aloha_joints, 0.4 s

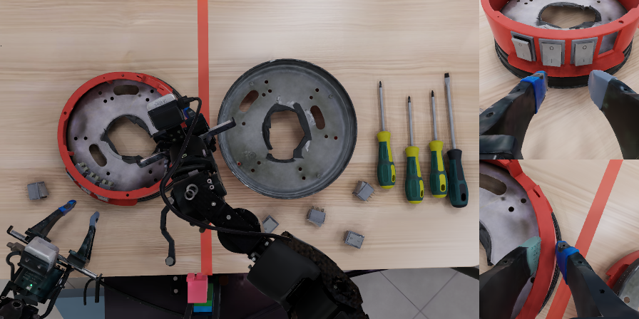R joints 33 2 -61 55 32 -26 -29, 377 36 70, 65 20 -73, 37 -92 8, 13. L joints 10 -51 52 66 -39 -3 -46, 215 202 60, 82 -47 -34, -50 -87 -1, 36. Camera 296 -39 808, 0 -4 -100, -2 -100 4
[0.171, -0.886, 0.905, 1.150, -0.683, -0.061, -0.811, 0.39, 0.569, 0.041, -1.057, 0.959, 0.561, -0.459, -0.512, 0.14]

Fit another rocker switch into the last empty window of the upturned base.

[0.007, -1.223, 0.910, 1.475, -0.661, -0.188, -0.130, 0.52, 0.558, 0.042, -1.065, 0.957, 0.569, -0.451, -0.538, 0.00]
